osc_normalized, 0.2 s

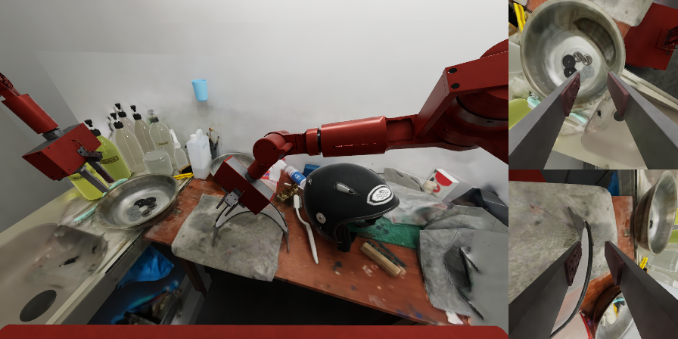R 476 97 116, 8 52 -85, 42 76 50, 30. L 509 461 192, 4 -21 -98, -98 -22 1, 36. Base. Head 0 38. Camera 108 0 558, 79 0 -61, 0 -100 0

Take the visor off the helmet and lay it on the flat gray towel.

[-0.002, 0.002, -0.002, 0.000, 0.000, 0.000, 0.36, 0.000, 0.000, 0.000, 0.000, 0.000, 0.000, 0.25, 0.000, 0.000, 0.000, 0.000, 0.000]
